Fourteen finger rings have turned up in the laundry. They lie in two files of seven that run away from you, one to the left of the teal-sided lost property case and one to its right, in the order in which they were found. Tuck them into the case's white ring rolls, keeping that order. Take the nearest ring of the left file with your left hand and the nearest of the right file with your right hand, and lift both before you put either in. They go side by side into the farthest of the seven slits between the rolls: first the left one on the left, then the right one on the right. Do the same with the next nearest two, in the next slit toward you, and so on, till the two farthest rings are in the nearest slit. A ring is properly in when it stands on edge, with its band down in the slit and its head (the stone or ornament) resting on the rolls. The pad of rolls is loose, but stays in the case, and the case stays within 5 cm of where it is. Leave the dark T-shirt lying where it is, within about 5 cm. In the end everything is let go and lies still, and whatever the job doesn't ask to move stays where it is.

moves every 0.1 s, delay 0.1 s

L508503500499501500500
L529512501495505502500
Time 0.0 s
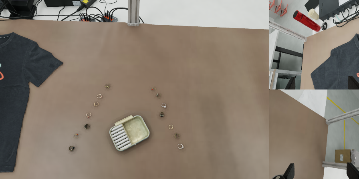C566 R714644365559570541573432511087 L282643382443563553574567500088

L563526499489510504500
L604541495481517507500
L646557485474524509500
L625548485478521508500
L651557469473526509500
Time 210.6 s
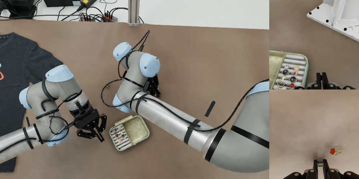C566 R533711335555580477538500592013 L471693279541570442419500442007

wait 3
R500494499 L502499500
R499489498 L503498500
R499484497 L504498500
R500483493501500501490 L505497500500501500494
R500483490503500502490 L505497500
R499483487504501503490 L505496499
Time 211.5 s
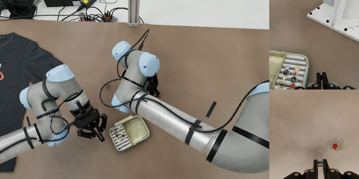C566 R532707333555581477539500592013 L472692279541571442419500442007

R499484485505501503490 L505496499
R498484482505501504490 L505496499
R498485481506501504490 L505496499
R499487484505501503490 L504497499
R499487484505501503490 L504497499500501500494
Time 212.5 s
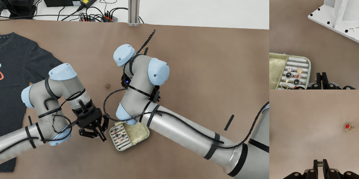C566 R530698324548586484542493591013 L474691279540571442418499443007

R498486481505501503490 L505497498
R497486481505501503490 L504497498
R497486481505502504490 L504498498
R497485481505502504490 L504498499
R497485481506502504490 L504498499
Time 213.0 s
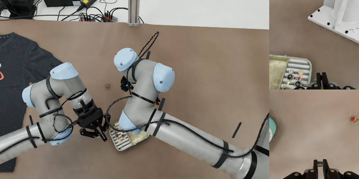C566 R529694318545589488544490589013 L475690279540570441417500444007

R498485481506502504490 L505498498
R498485482506502504490 L504499498
R498487481508503506490 L506499498500501500494
R497488481511504508490 L507500498
R497490480513505510490 L508501499500502500494
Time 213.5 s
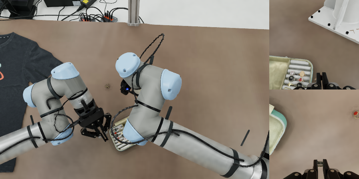C566 R528689313540591493547486587013 L476690279540570441417500444007

R496491480515506512490 L509501499
R496493479516506513490 L509502499500503500494
R495495478516507513490 L509502498
R495498478516507514490 L509503498
R495500478515507514490 L509503498500503500494
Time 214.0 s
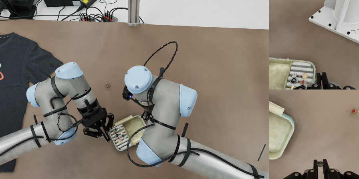C566 R526688306528596505555479581013 L478690279538570440416500446007

R495502478515507515490 L509504498
R495503478515507515490 L510504498
R495504479515507515490 L509504498500502500494
R495504479515507515490 L509505498
R495505479514507515490 L509505498500502500494
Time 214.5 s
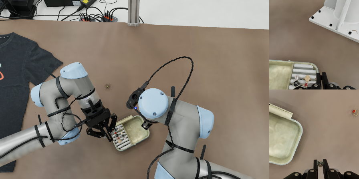C566 R524689300514597519564476573013 L481691279537570440415500447007

R495505479514507516490 L509505499
R495505479514507516490 L509505499500503500494
R495504479514507516490 L509505499
R495504479513507516490 L509505498
R496504479513507517490 L509505498500503500494
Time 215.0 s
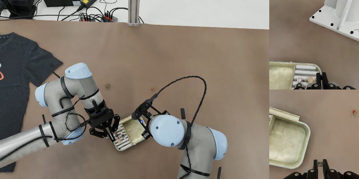C566 R523691294500595532573477565013 L483693279536570439414500449007

R496504478513507517490 L508505498
R496504479512507517490 L508505498
R497502484510505513490 L506504499
R497502485509505513490 L506504499500502500494
R497502486508504512490 L506504499
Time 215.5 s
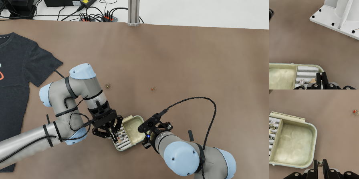C566 R521693288488589544580482558013 L485694278535570438413500451007

R497502487508504511490 L506503498
R497502487507504511490 L506503498
R498502487507503510490 L506503498
R499503488507503510490 L505503498500502500494
R499502489506503509490 L505503499
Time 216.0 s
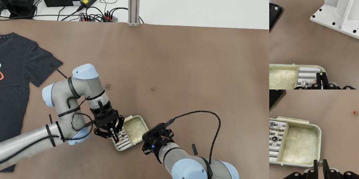C566 R520693284480584551584488553013 L486695278534570438412499452007

R499502490505503508490 L505502499
R499502491505503508490 L504502499
R499502492504502507490 L504502499
R500502493504502506490 L504502498
R500502494504502506490 L504502498
